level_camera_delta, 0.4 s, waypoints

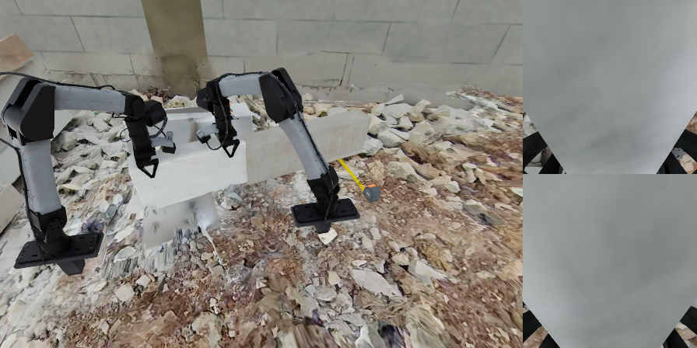R -135 605 864, 1 100 0, -41 0 91, 92. L -393 605 749, 0 100 0, 41 0 -91, 92. Camera 783, 0 65 76, 100 0 0

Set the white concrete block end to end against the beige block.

R499472504506501506459 L517479514510501491459
